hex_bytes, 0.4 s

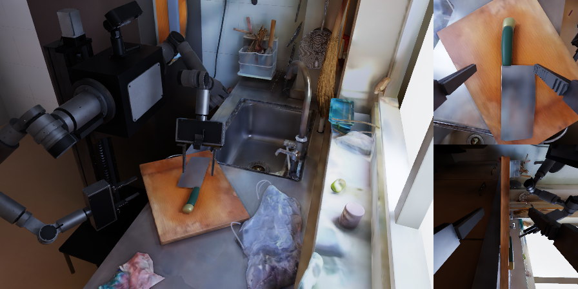R -293 809 913, 72 1 70, 1 -100 1, 70. L -64 727 905, -7 90 -43, -98 0 17, 92. Camera 822, 0 56 83, 100 0 0

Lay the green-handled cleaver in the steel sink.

8008008008008008003CA80280EB637FE7EA7FB000
